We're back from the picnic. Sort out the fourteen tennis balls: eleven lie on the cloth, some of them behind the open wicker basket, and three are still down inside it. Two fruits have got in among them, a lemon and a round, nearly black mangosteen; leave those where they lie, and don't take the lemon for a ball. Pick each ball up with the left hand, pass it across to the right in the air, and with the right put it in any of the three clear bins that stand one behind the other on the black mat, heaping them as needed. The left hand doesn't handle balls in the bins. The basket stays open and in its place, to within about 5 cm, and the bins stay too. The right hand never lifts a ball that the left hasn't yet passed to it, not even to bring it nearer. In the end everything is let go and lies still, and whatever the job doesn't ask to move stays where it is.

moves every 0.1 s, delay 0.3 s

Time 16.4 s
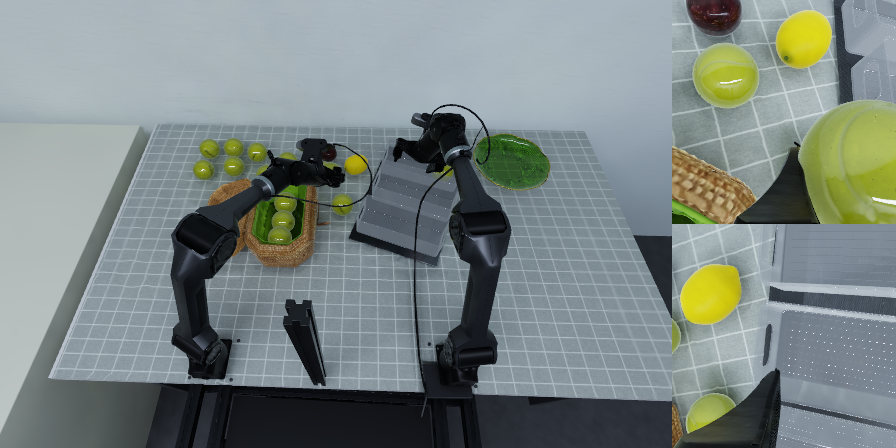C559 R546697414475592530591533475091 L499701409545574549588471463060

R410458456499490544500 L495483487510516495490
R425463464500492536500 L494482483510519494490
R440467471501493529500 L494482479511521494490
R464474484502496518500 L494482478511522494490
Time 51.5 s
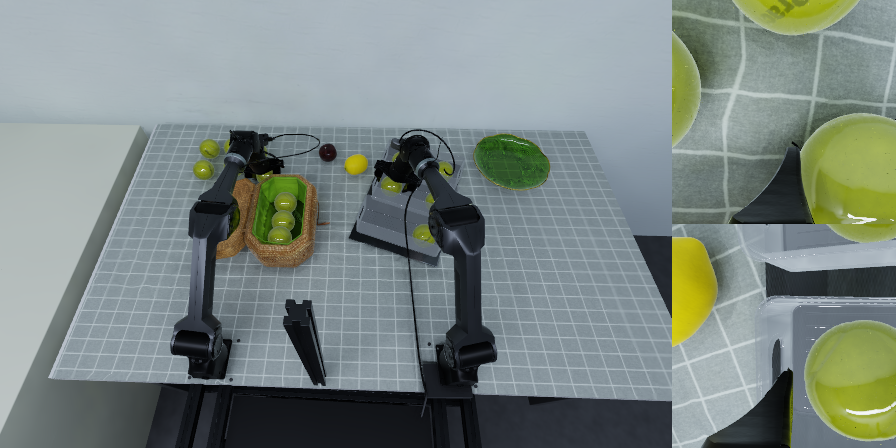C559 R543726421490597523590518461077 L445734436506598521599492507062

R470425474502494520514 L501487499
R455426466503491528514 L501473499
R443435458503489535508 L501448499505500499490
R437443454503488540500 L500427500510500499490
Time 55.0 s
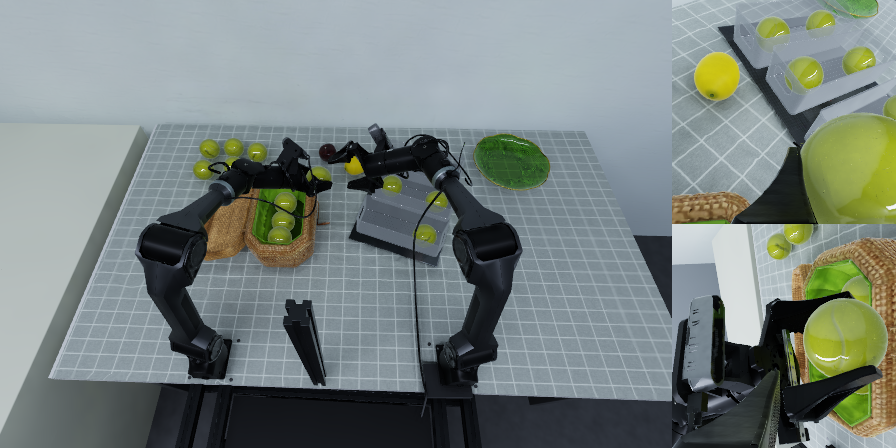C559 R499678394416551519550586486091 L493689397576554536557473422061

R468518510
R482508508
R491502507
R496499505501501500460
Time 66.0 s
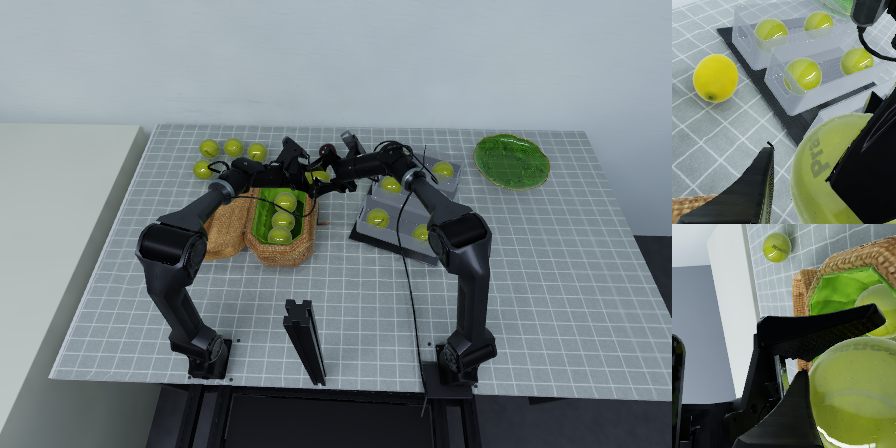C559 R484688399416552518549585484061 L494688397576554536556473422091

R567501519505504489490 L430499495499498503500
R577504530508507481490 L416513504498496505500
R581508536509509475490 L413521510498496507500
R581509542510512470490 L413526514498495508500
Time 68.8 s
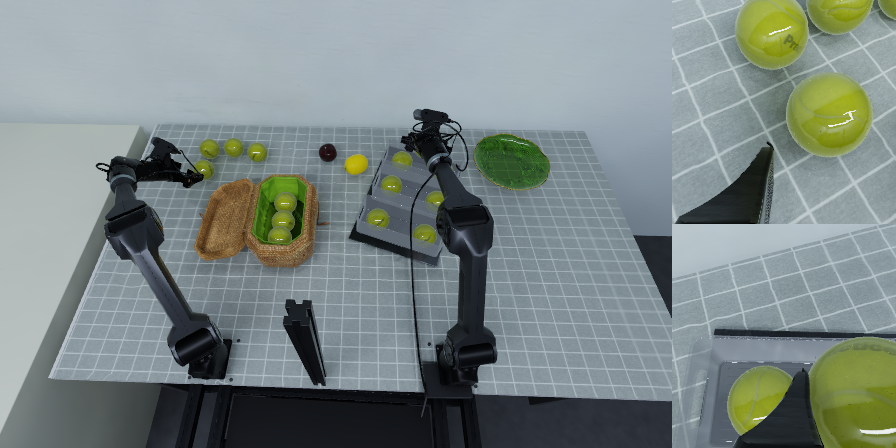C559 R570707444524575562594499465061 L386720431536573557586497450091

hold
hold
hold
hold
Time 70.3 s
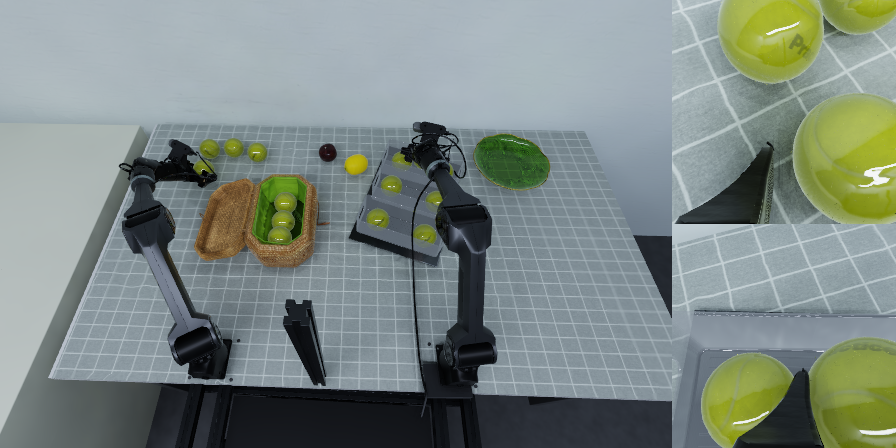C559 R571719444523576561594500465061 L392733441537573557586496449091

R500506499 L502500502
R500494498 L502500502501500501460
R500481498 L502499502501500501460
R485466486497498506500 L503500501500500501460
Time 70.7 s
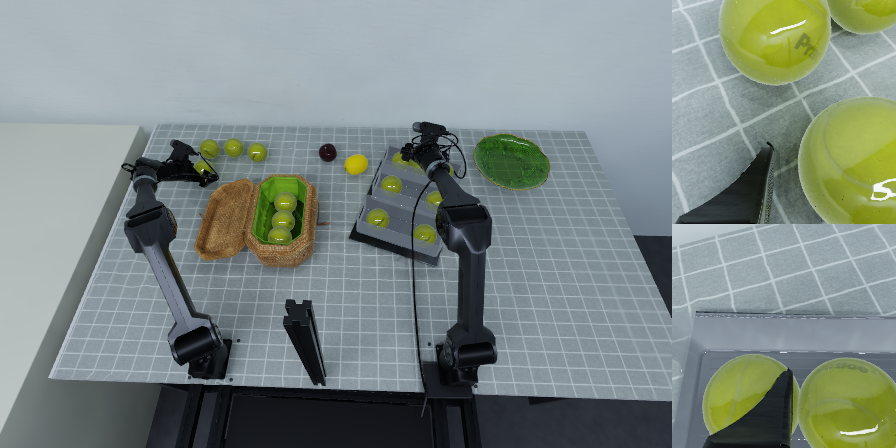C559 R571719444523576561594500465077 L392733442537574557586496450091

R469452476496496512500 L502500500500500500468
R450448463494492520514 L502500500500500500469
R438454454491489525514 L502500499500500500470
R428464448489486529508 L502485494
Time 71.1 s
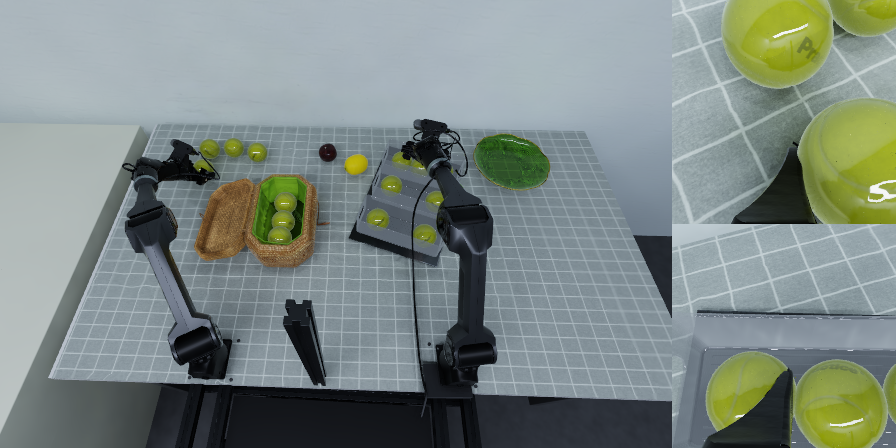C559 R567709440517579559594506465081 L392733442536573558587497450061

R424470445487484532500 L502471488500501499490
R423473443487483535500 L520453479500503497490
R423472443487482536500 L538437473501505496490
R422471442487482537500 L559435469501507494490
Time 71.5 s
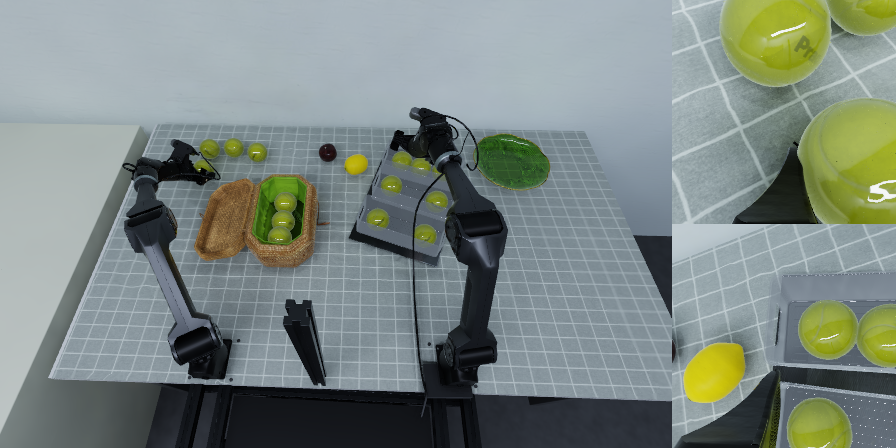C559 R549697428489584554592529474091 L393732441535574557587497451061

R422470442487482538500 L573439469501508493490
R423470442488482537500 L584448469501509491490
R426470443489482536500 L587454469501510490490
R439474453491485530500 L587459469501510490490
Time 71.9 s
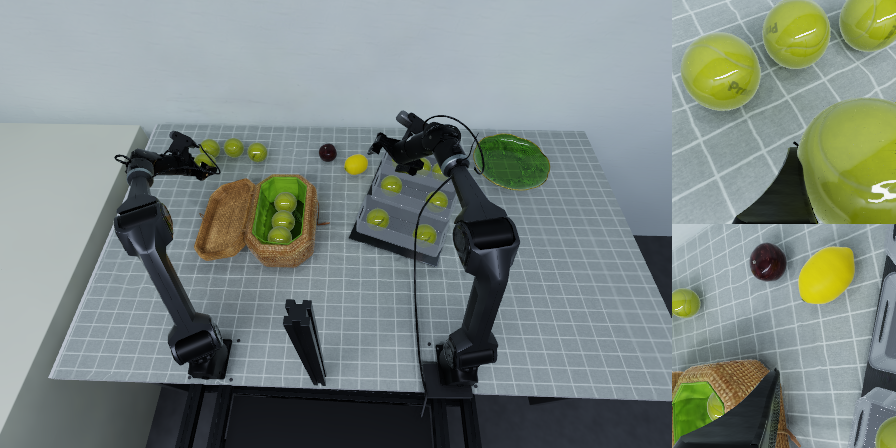C559 R523687409444574536574565483091 L410710430542572555583494445061

R451478461493488524500 L587462470501509489490
R469484475496492515500 L588466470501509489490
R482489485498495508500 L589469470501509489490
R491492491500497504500 L589473470501509489490
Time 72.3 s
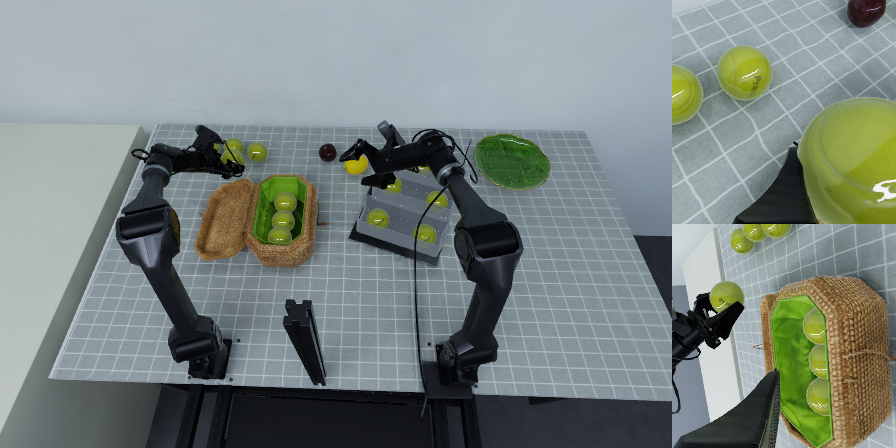C559 R504680397420556522553583484091 L439698418555568549575486435061

R494494493500497503500 L588476471501509489490
R494494493500497502500 L588482471501508489490
R493495493500497502500 L587486472501508490490
R494495494500497502500 L572491477501506491490
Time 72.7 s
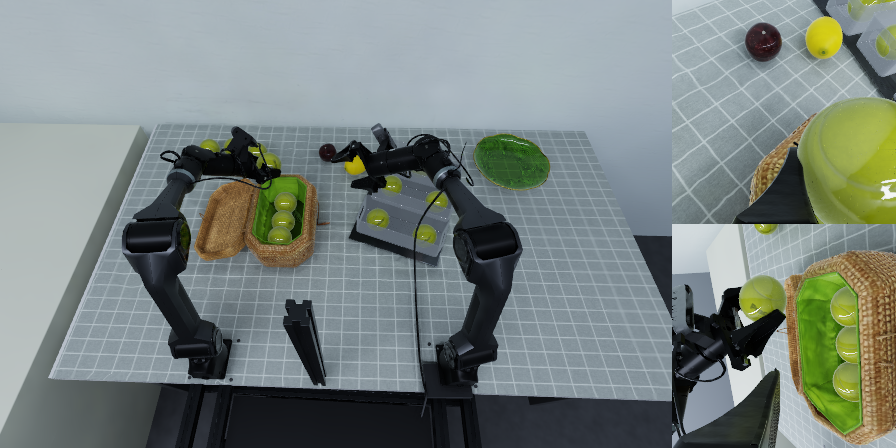C559 R503679396418553521551585484091 L468691407567561541564479426061

R496496496 L556495482500504493490
R498498498 L531495491500502495490
L512495498501500497490
L502495502
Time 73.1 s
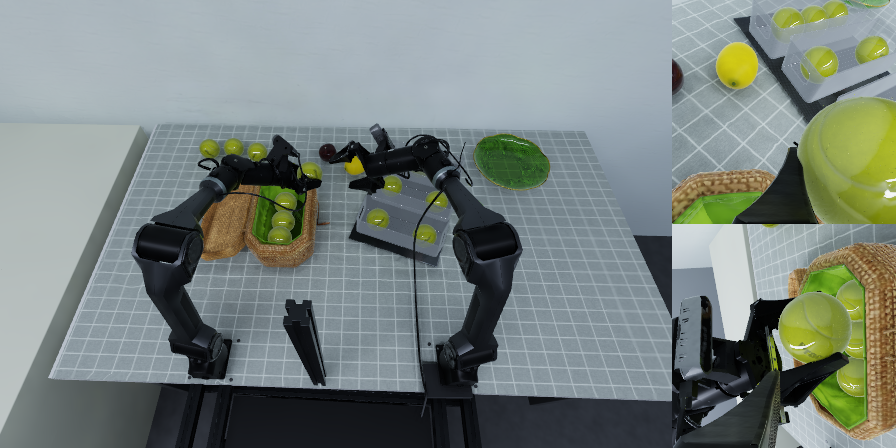C559 R501678394417552519550585485091 L491689398575556535556474422061

L500496503
L499496503
L499496502
L499496502
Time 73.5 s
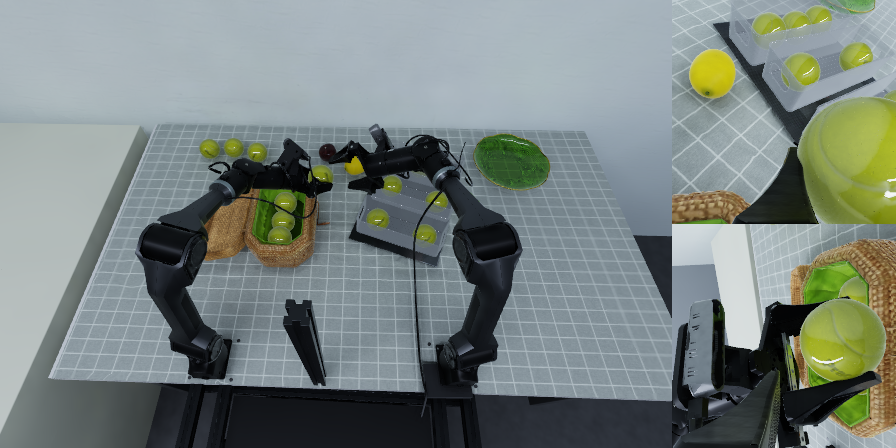C559 R501678394416552519550586485091 L494689397576555535556473421061

L499497501
L500498501
L499498501
hold
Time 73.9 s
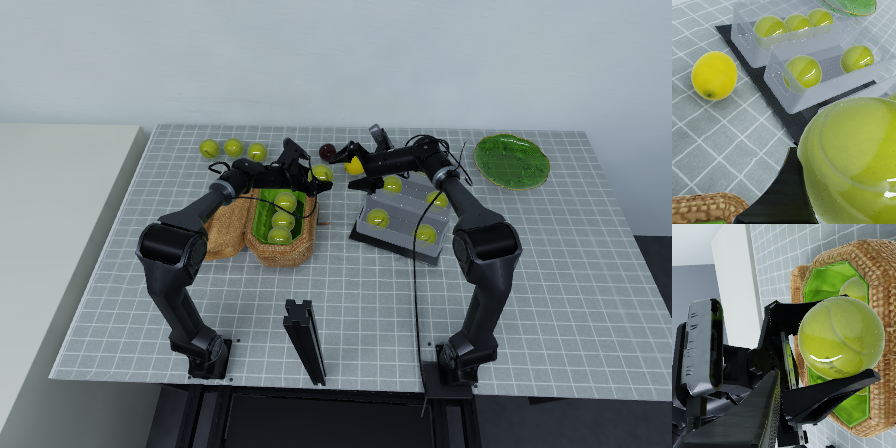C559 R501678394416552519550586485091 L494689397576555536556473422061

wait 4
R491506504
R481512508
R468521511
R460528514
R465525513
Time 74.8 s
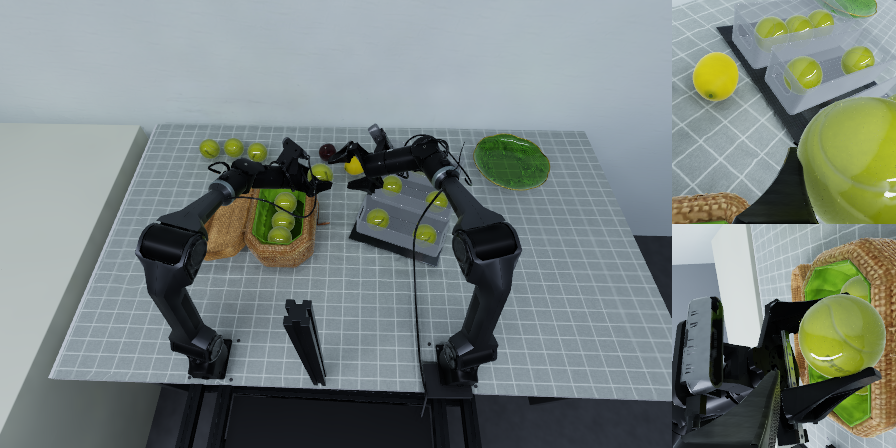C559 R498678394416551517550586486091 L494689397576554536556473422061

R472520511
R486511508
R494506507
R499504505500503500460
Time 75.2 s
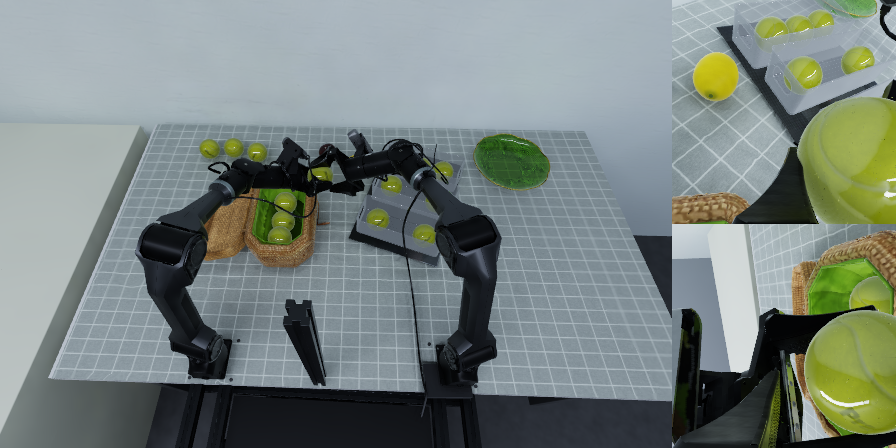C559 R487686397416552516550586487091 L494689397576554536556473422061

R500503505500503500460
R500504504499502500460
R501503503499502500468
R501503502499502500469 L502501499
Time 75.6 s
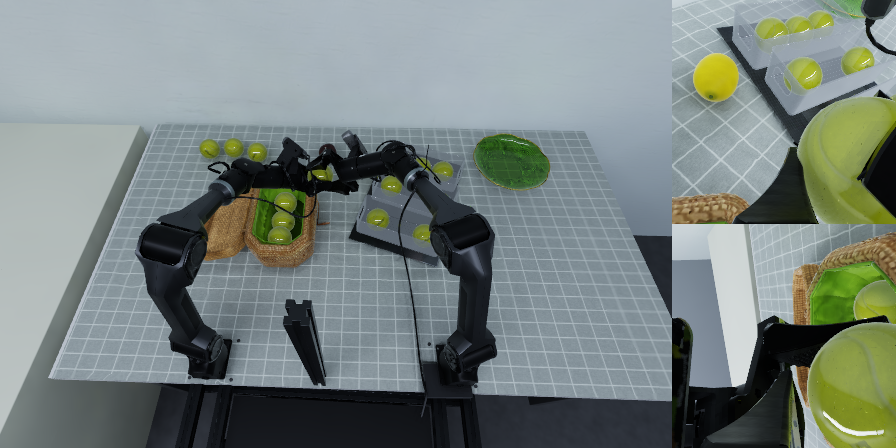C559 R485687398416551518550586487063 L493688398576554536557474422061

R501503502499501500469 L502501499
R501503502 L501501499499500500532
R501503502 L500501500500500500532
R501502502 L500501500500500500525
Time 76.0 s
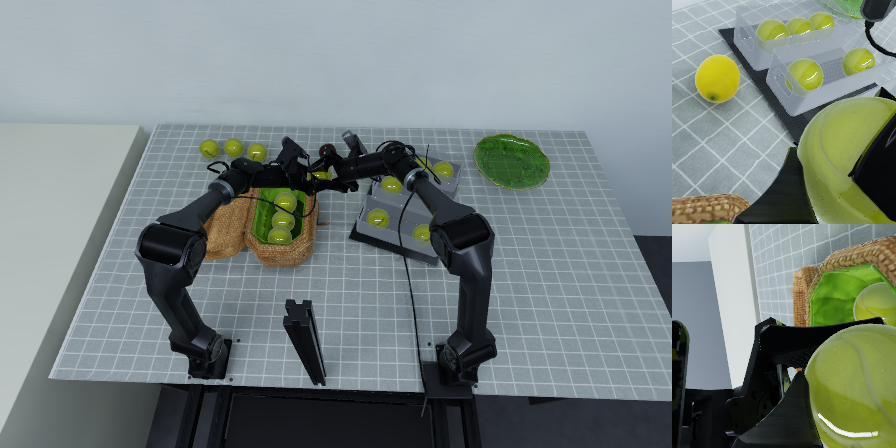C559 R485687398416551518550586487061 L493688398576554537557474422061

L500501500500500500507
R515499499 L490495494
R530498500 L479488489
R558501506501502490490 L457491500498493501500
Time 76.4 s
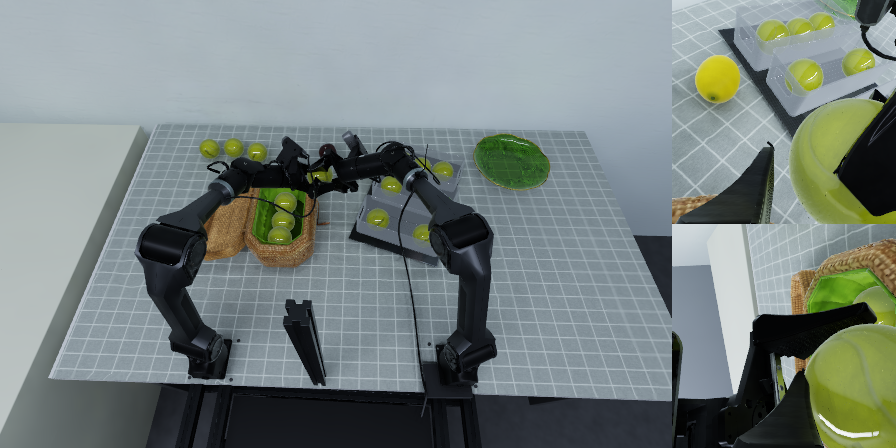C559 R485688399416552519550586485061 L493688398576554537556474422091

R579501512502505481490 L439499514496486503500
R593506518502508468490 L432515535493475504500
R599512521502510460490 L432526548492467505500
R599515524502512455490 L437531556492462506500
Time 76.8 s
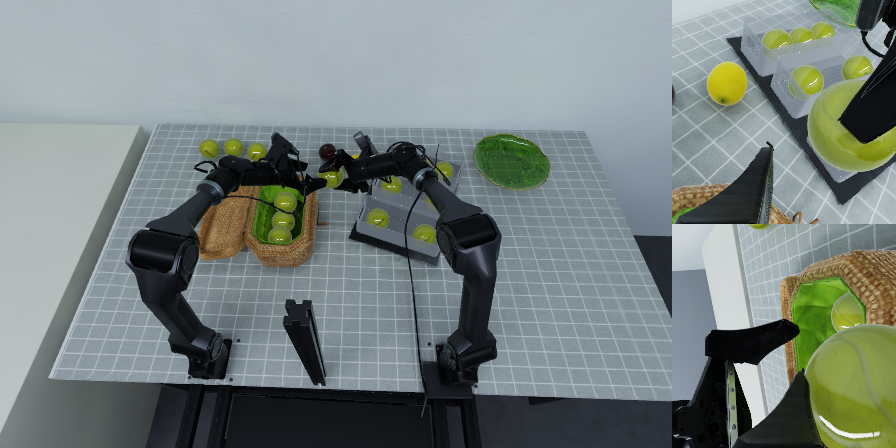C559 R499689401421558521555582483061 L483683399574553542561474425091

R599516525502513452490 L439534561492459506500
R598520526502514451490 L449530552493463506500
R597526527501514450490 L457526544495468505500
R578530521500512458490 L467520535496475504500
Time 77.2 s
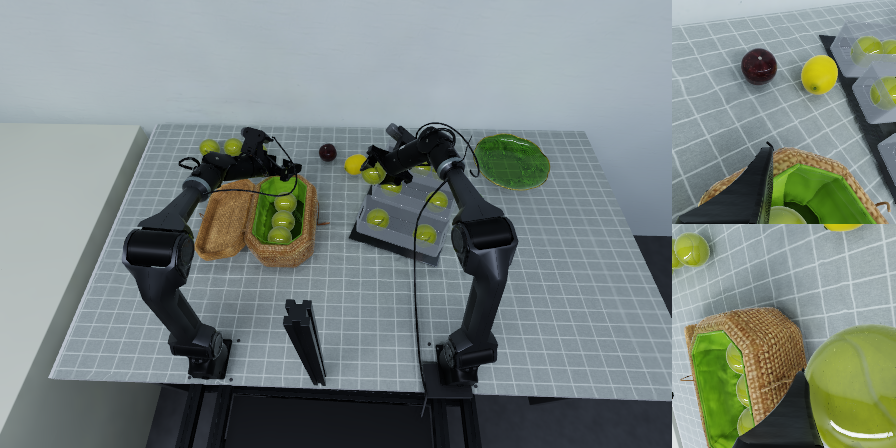C559 R530695407457586528583549475061 L464690416551561560585472456091

R559530516501510467490 L475517529497479504500
R534518509501506480490 L480516525497482504500
R516507505502502490490 L481515524498483504500
R506500503501500495490 L482515524498484504500
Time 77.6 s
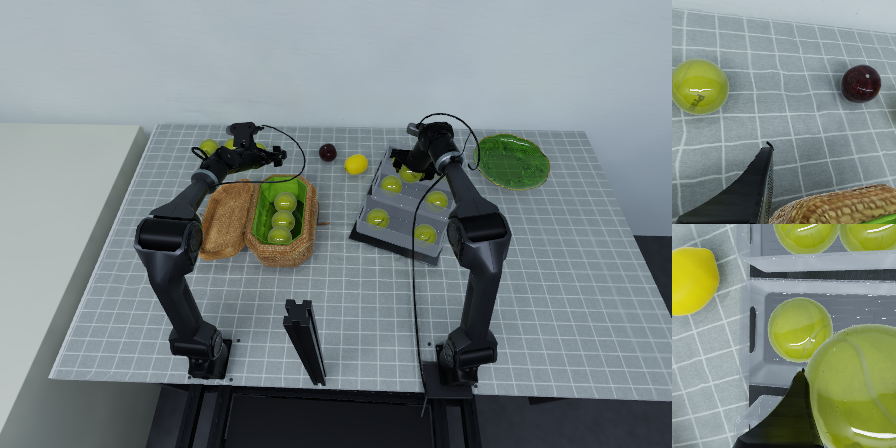C559 R557705413504596529592507462061 L452697429527567569596474487091

R503498502501500497490 L482514524499484504500
R503498501501500497490 L481516526498482504500
R504497502501499497490 L479519527497480504500
R503497501 L474526533495475505500
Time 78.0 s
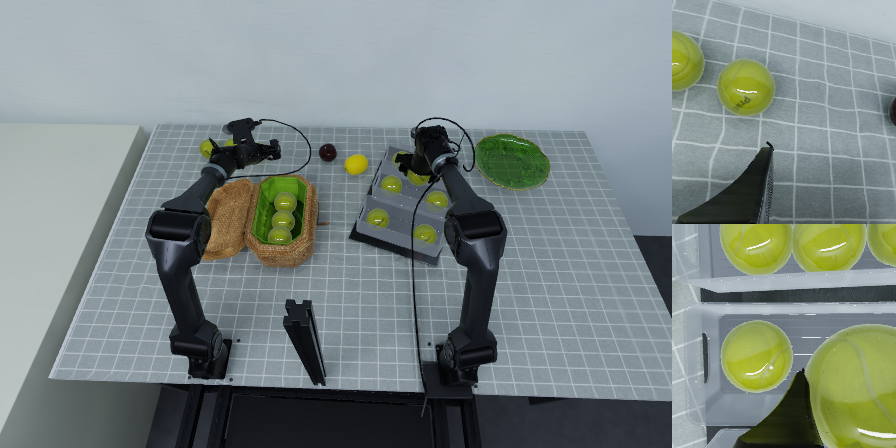C559 R560708414511595529592501460061 L446701437511570570597478507091

R502498501 L470531537495471505500
R501498501 L473534534495472505500
R500498501 L477534527495475505500
L486524515496485504500
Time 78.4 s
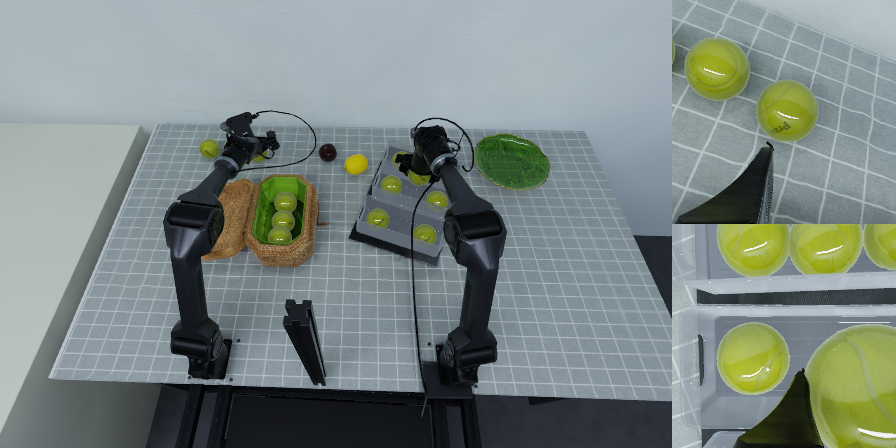C559 R561707414513595529592499461061 L439707449489573568593483533091

L493514505497493503500
L498505501
hold
L500502501
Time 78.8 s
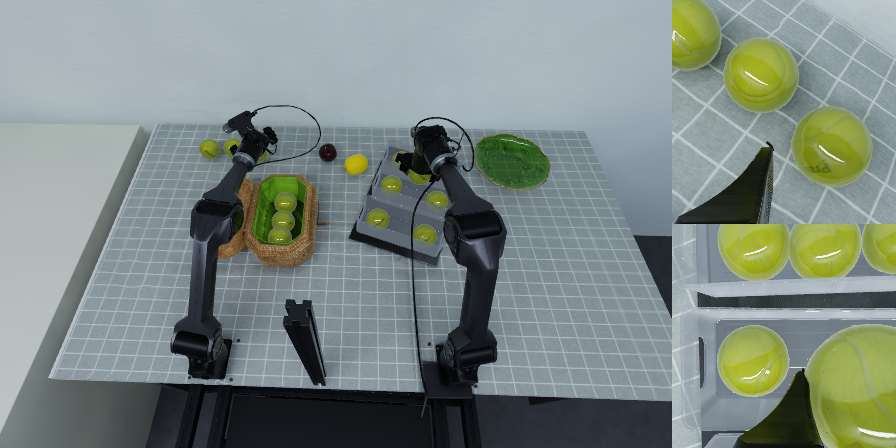C559 R561707414513595530592499461061 L433716455473575560584488553091

L501504501
L501504501
L500503501
hold
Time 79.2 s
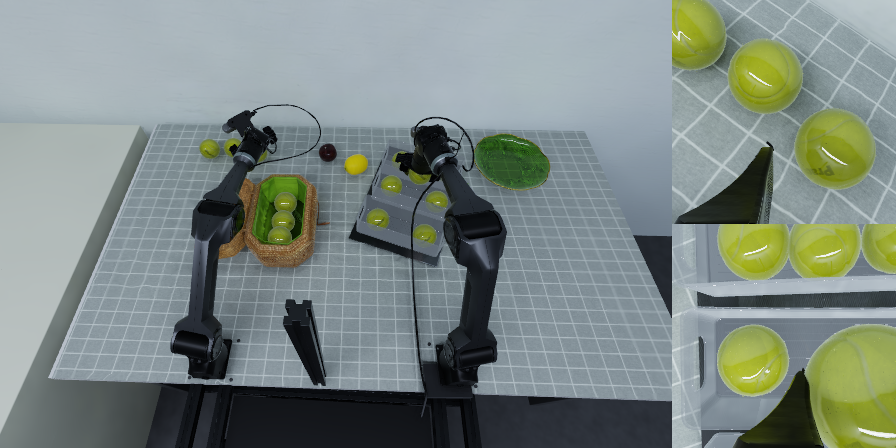C559 R561707414513595530592499461061 L433715455472575560584488554091

hold
hold
hold
hold
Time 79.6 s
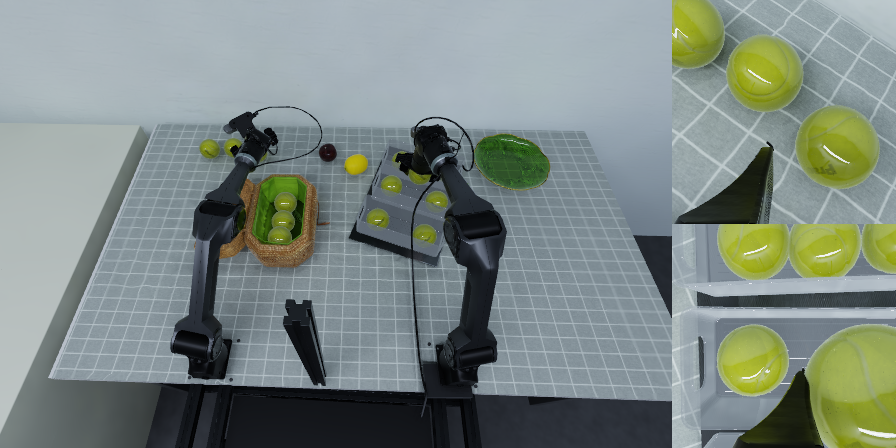C559 R561707414513595529592499461061 L433716456472575560584489553091

hold
R500510499 L500508504
R500519499 L501516509
R500534500 L500529514
R500543500 L499538517
R500542501 L498536514
R500535501 L498530511
R500525501 L498521507
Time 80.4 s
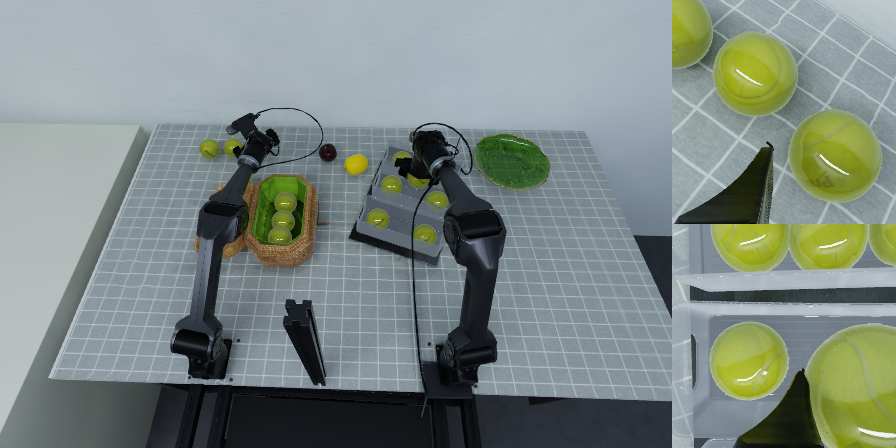C559 R561717414513595529592499462061 L434725461472574561584489553091

R500518501 L497514506
R500511500 L497508503
R500507500 L497504501
R500504499501501500518 L497502500
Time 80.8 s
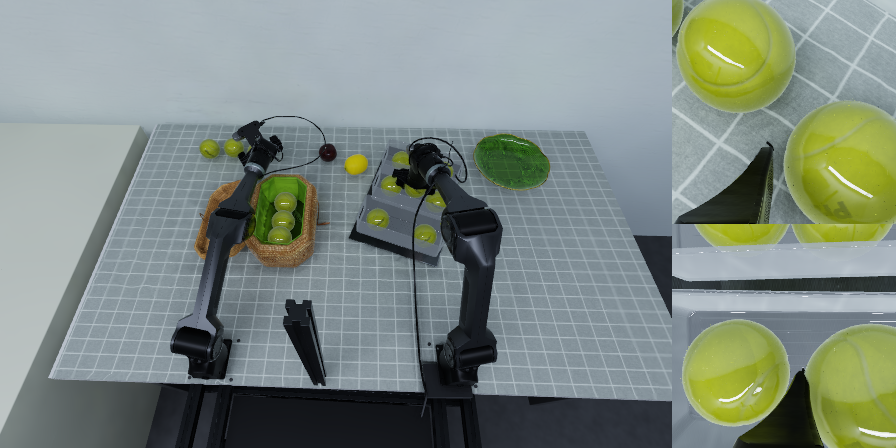C559 R561724414513595529592499462061 L434732463471574561585490552091

R500503499501501500518 L498501500
R500503499500501500514 L498501499500500499460
R501503498 L498502499500500499460
R501491498 L498501500500500499460
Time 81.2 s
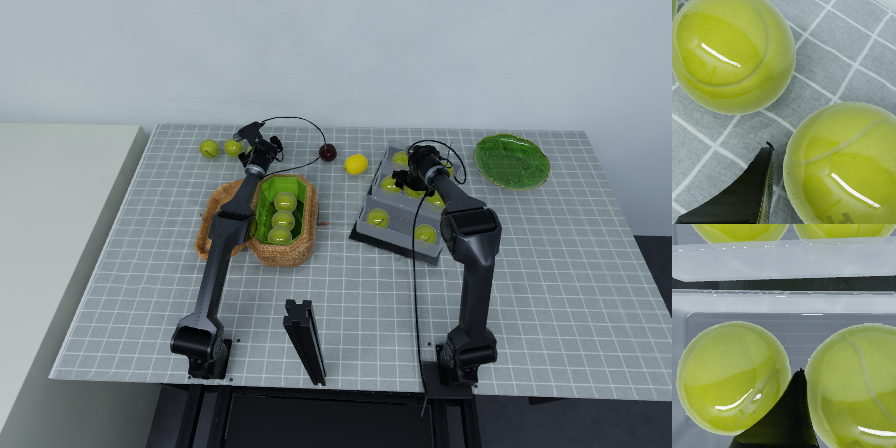C559 R561725414514594530592499461076 L434733464471574561585490552091

R501479498 L500496502501500499469
R490458494500499505500 L500496502501500499470
R479440492500497511500 L500498501501500500470
R457436484500494521514 L501488496500501500471
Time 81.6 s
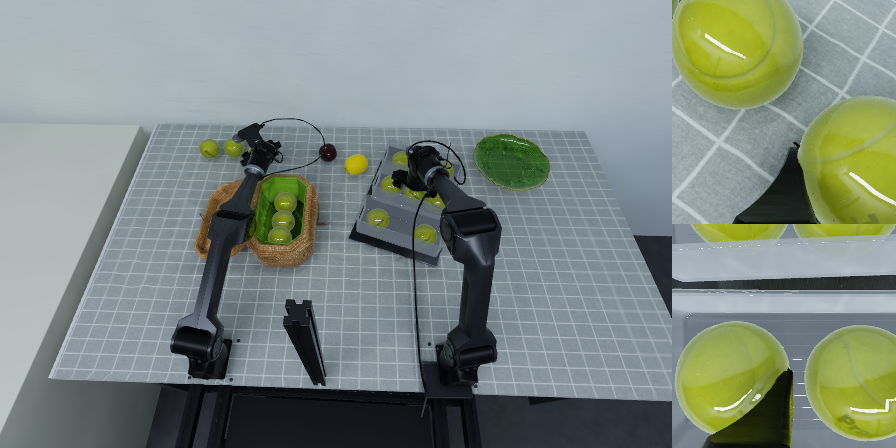C559 R561724414514595529592498461077 L434734463472575560584490553060

R441439477499491529514 L502477493500502500490
R429447472499488536508 L511460486502507499490
R423450470499487540500 L519449481505512499490
R422453470499486543500 L533446471507520497490
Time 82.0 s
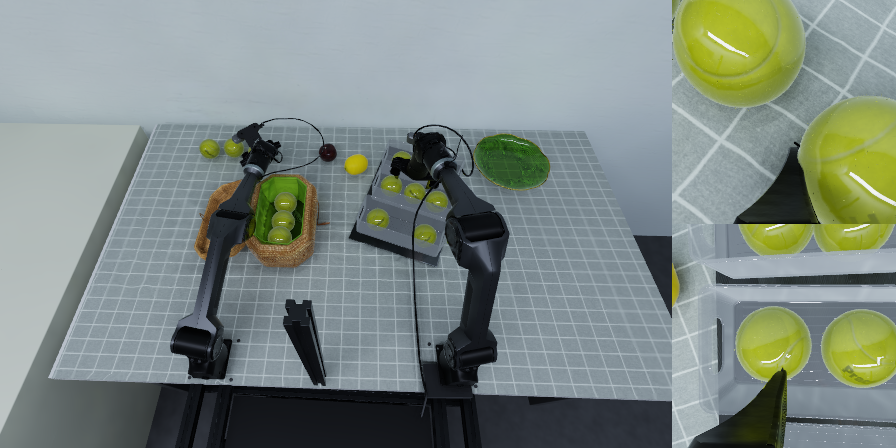C559 R551706411497595530592515464090 L434733461472576558585491552060

R423457468498486544500 L544446464508526497490
R425460469498486543500 L551452460508530496490
R428459471499487542500 L556457458508532495490
R440464478501490535500 L551466463507529496490
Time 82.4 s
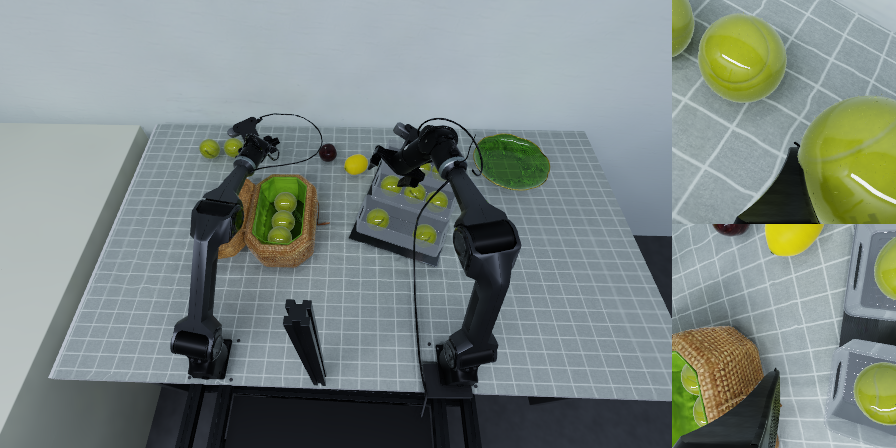C559 R526691402452583527580554476092 L439717452484575565592487538060

R452469482501493528500 L543473468506525497490
R472479490502496517500 L536478474505522497490
R487486496502498509500 L532482476505520497490
R495491499502499504500 L531483477505519497490
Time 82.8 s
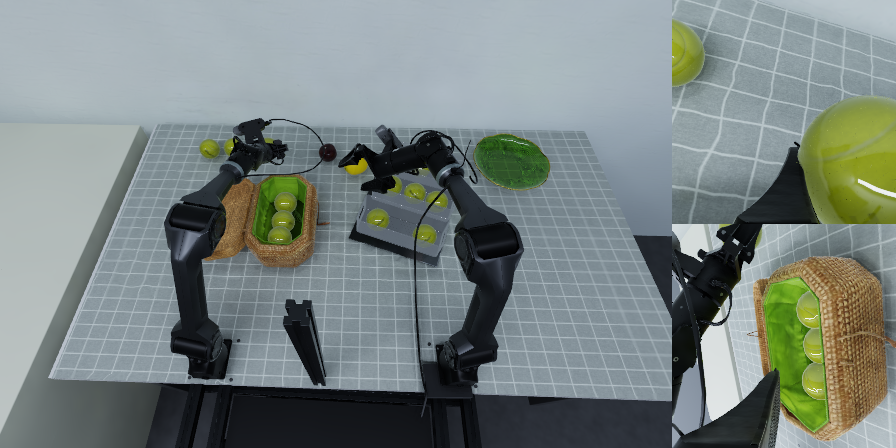C559 R505681395421558519556581483092 L453705438510571570598480506060

R498493500 L529483477505518497490
R498493500 L531482475506520497490
R498493500 L533482472506521497490
R499494500 L541482463505527496490
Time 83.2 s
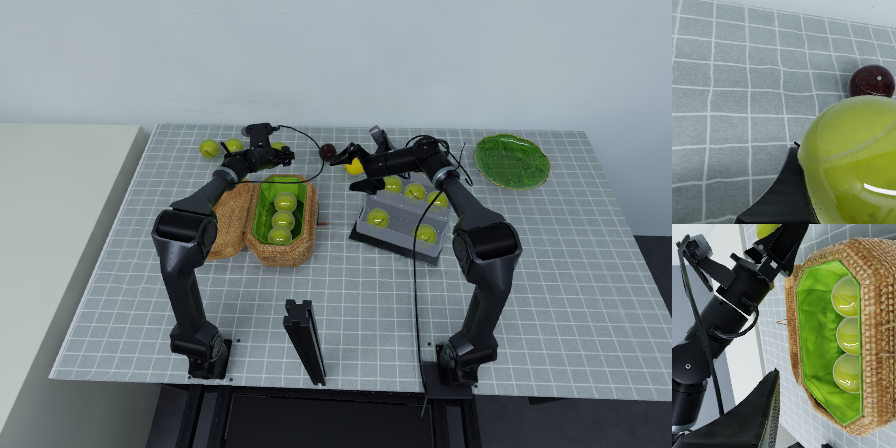C559 R502679394417553518551585484092 L464700429530567567595476481060

R499495500 L548481455505532495490
R500497500 L558480446506538495490
R500498500 L564479439507541494490
L559483445506536494490
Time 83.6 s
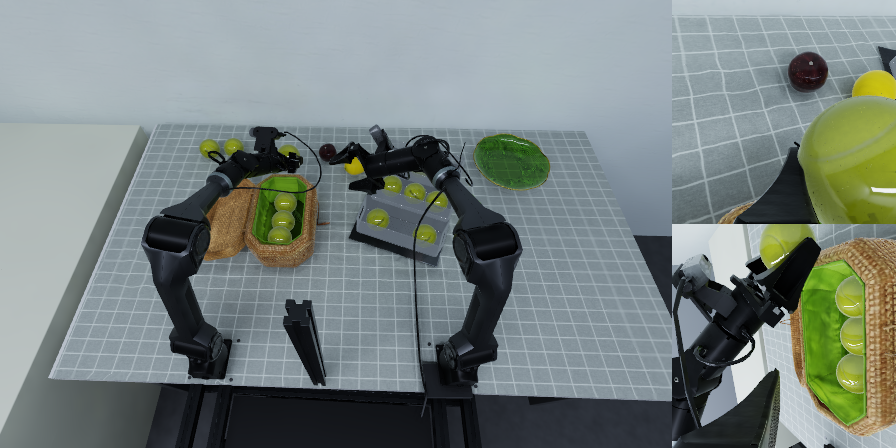C559 R501678394417552518550585485092 L473695419548563561587474458060

L550488452504530495490
L531493469502518496490
L517496483501509497490
L509497491500504498490
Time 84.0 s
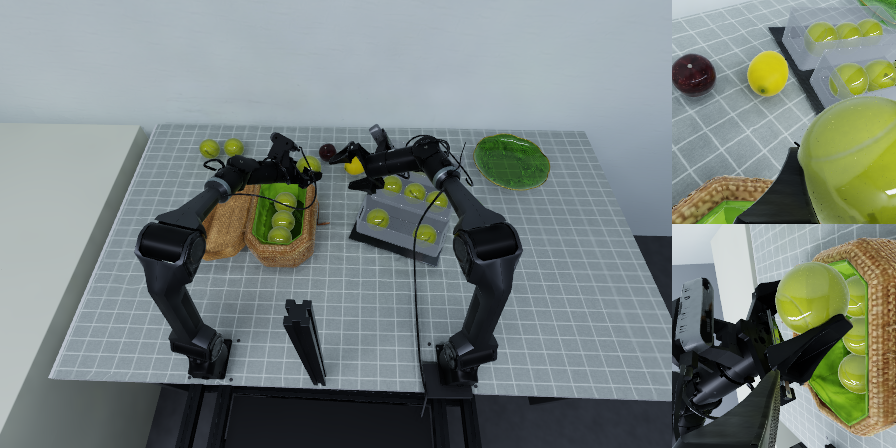C559 R501678394416552518550586485092 L489689402571556542563475427060

L506497494500502498490
L506497494
L506497494
L506498495
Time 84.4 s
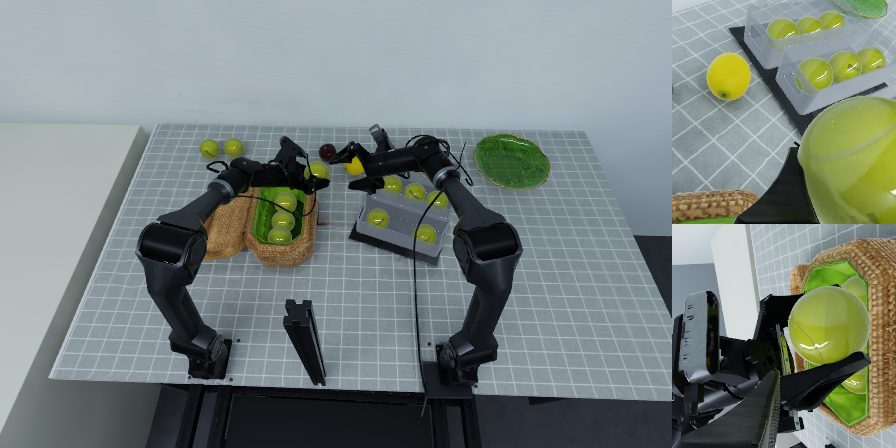C559 R501678394416552518550586486092 L492689399574555538559475423060

L504498496
L502499497
hold
hold
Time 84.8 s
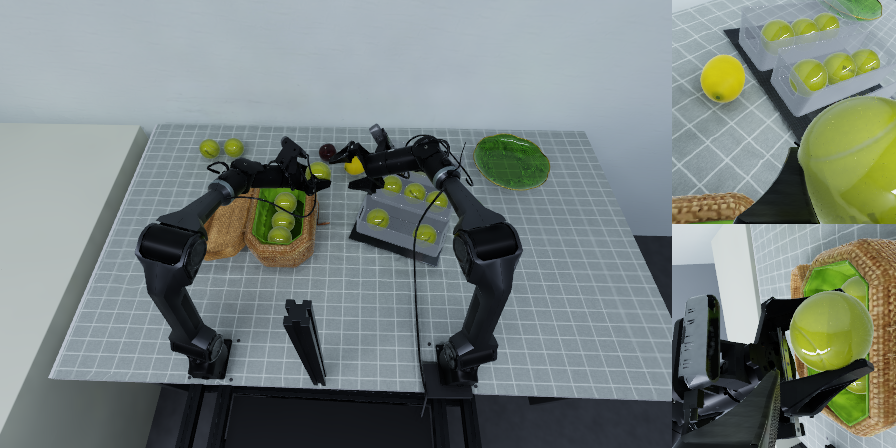C559 R501678394416552519550586486092 L493688398575554537557474422060

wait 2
R489504504
R478508509
R464518511
R455528512
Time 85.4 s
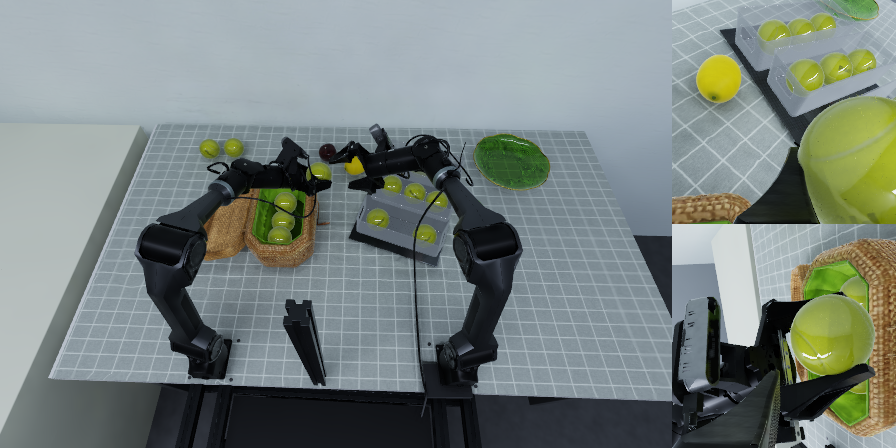C559 R501677394416551519550586486092 L493688398576554537557473422060

R460528510
R468523508
R483514506
R492508504
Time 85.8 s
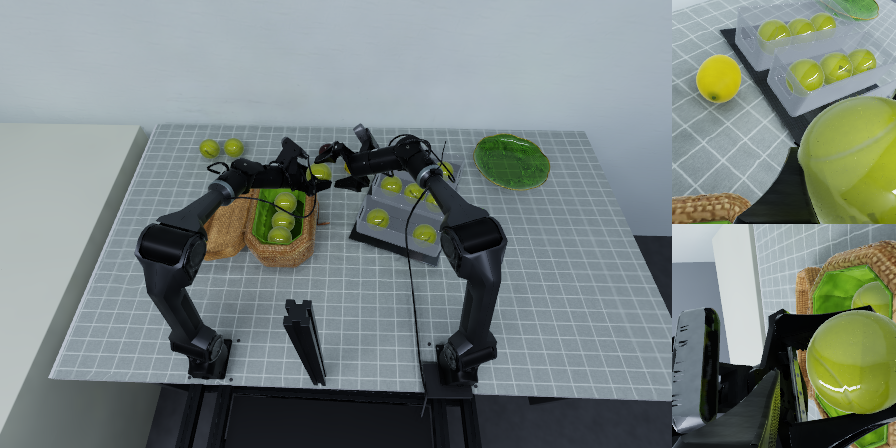C559 R487684398416552518550586487092 L493688398576554537557473422060

R498505503499502500460
R499505502498501500460
R499505501498501500460
R498504500498501500468 L501502500
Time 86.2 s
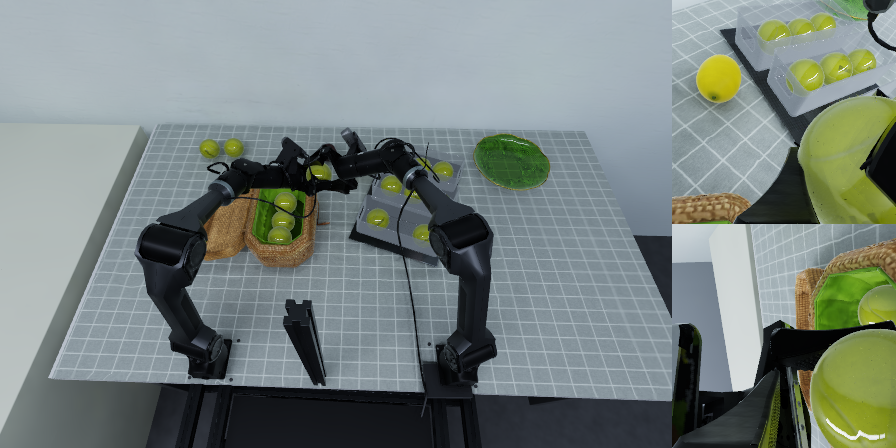C559 R484685399416552518550586487078 L493688398576554537557473422060

R498504500498501500469 L501502500
R498503500498501500469 L501502500
R498503500 L501501500499501500533
R498503500 L501501500499501500533
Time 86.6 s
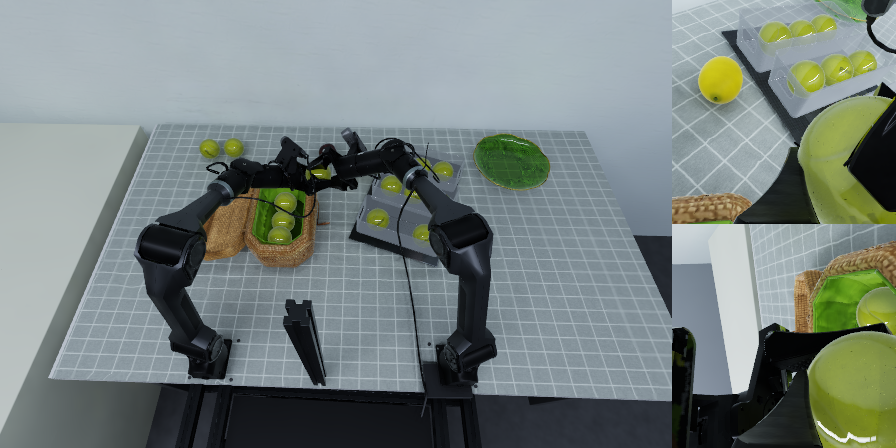C559 R485686399416552519550586487062 L493688398576554538557474422060

R499503500 L501501500499501500526
L499501502500500501507
R515497501 L487494497
R529497501 L476488491
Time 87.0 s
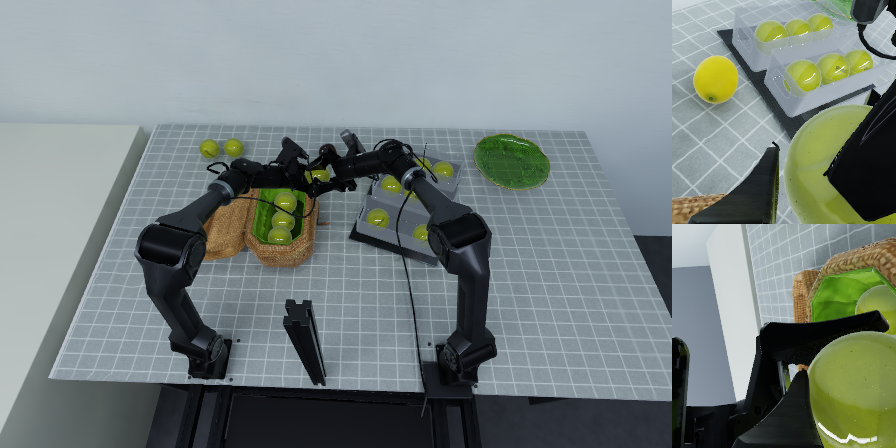C559 R484687399417552518550585484061 L494688397576553536556473422091

R554501496500501491490 L454481496500492501500
R574504492499502482490 L434477504499485501500
R585511485496504469490 L424489524498475501492
R589518480494506461490 L421503540498469502492
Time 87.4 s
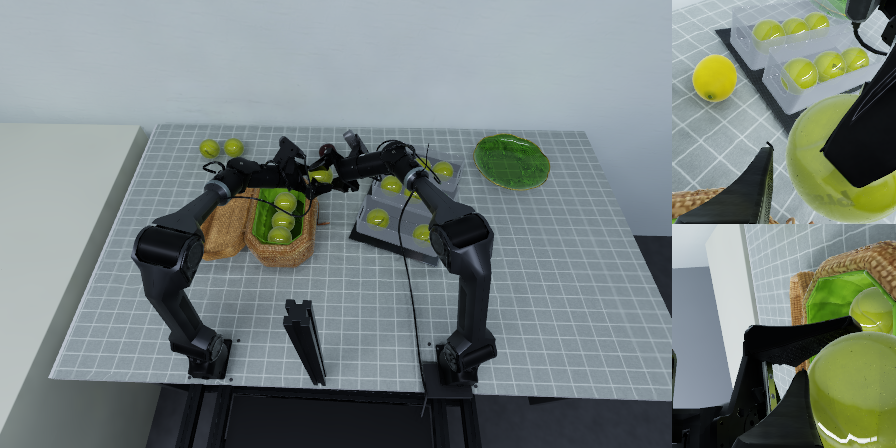C559 R490687399418553519551585483061 L488684396576554537557473422091

R588524476492507455490 L424519552497463502495
R588528475491508453490 L424528559497458503500
R585532476491509452490 L428537560497455502500
R582534476492509453490 L431538558498454503500
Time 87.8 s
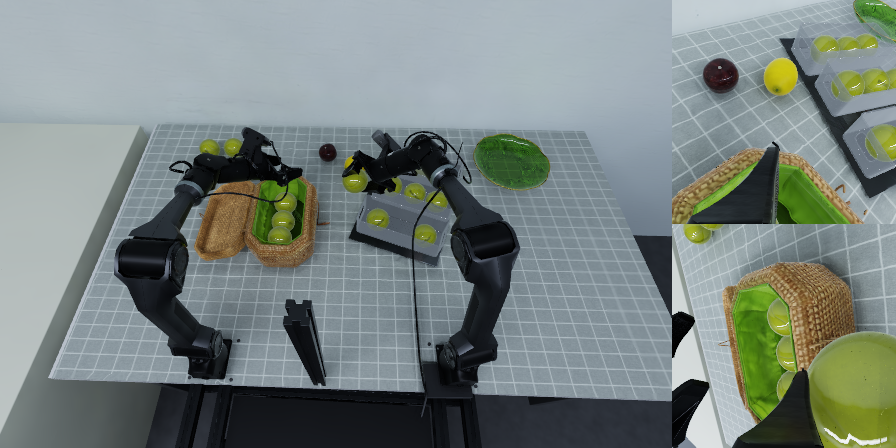C559 R516691394443580520576560476061 L466682407562555556576473442084

R563534481493507461490 L443531548499461503500
R546532485495506469490 L454522538500468502500
R527521491497503481490 L470513526501478502500
R515513495498502489490 L478508519502484502500
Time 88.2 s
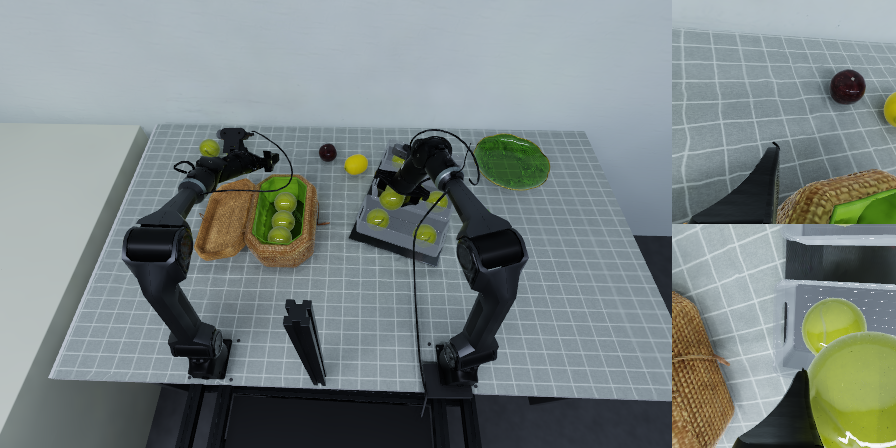C559 R541702386489599513592515464061 L446695426528560575595474486084

R509506498499500494490 L485503514502489502500
R507503498499500496490 L488501512502491502500
R507503498499500497490 L489499511502493502500
R507503498499500497490 L490499510503493502500
